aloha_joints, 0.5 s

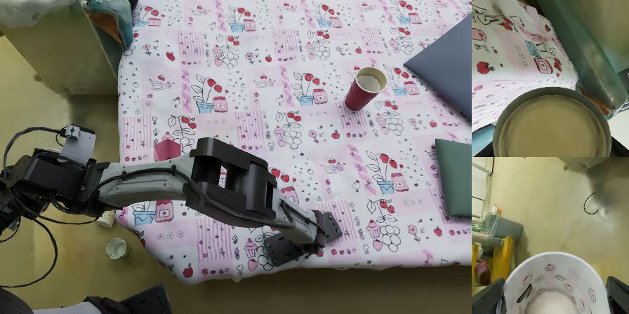R joints 61 129 97 -4 31 76, 371 251 574, 78 35 -51, -16 -69 -71, 71. L joints 31 95 44 -3 55 -101, 362 287 545, 70 -53 -47, 71 55 44, 58. Camera 5 19 1161, 35 -23 -91, -39 -92 8
[0.543, 1.662, 0.760, -0.061, 0.962, -1.755, 0.60, 1.060, 2.255, 1.688, -0.076, 0.540, 1.328, 0.72]

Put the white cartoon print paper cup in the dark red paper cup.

[0.581, 1.642, 0.779, -0.159, 0.990, -1.691, 0.94, 1.052, 2.227, 1.668, -0.073, 0.531, 1.323, 0.70]
